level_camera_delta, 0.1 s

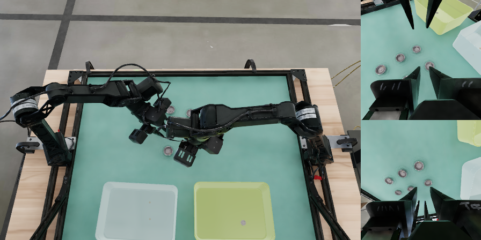R 16 892 324, -22 97 13, -44 2 -90, 28. L -74 924 370, 55 75 -37, -53 -2 -85, 18. Camera 1017, -1 91 41, 100 1 0

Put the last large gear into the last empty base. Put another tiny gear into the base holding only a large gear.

R530469460499501499501 L490468452507500510501
